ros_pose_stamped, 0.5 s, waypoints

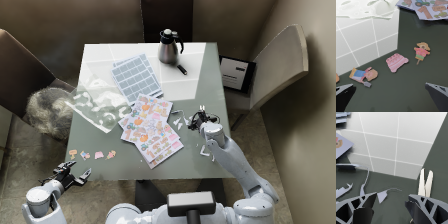R 484 -113 76, 69 15 -71, 22 -97 1, 38. L 259 466 89, 64 -31 -70, -45 -89 -1, 78. Camera 48 52 1146, 41 -1 -91, -5 -100 -1
right_pose: {position: {x: 0.4841, y: -0.1129, z: 0.0756}, orientation: {x: -0.919, y: -0.106, z: -0.379, w: 0.037}}
right_gripper: {position: 0.0376}
left_pose: {position: {x: 0.2593, y: 0.4662, z: 0.0887}, orientation: {x: 0.898, y: -0.214, z: 0.375, w: 0.085}}
left_gripper: {position: 0.0783}

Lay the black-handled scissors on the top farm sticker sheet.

right_pose: {position: {x: 0.4871, y: -0.1099, z: 0.0755}, orientation: {x: -0.918, y: -0.088, z: -0.384, w: 0.039}}
right_gripper: {position: 0.0384}
left_pose: {position: {x: 0.2595, y: 0.4664, z: 0.0885}, orientation: {x: 0.898, y: -0.214, z: 0.375, w: 0.084}}
left_gripper: {position: 0.0788}
